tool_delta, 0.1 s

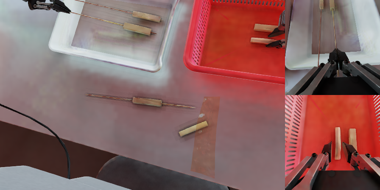R 165 819 300, -52 85 11, 21 0 98, 29. L -435 777 440, 54 83 -15, -27 0 -96, 2. Camera 845, -23 95 19, 97 24 0

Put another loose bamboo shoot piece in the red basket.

R527501463500500499501 L500500500500500500498
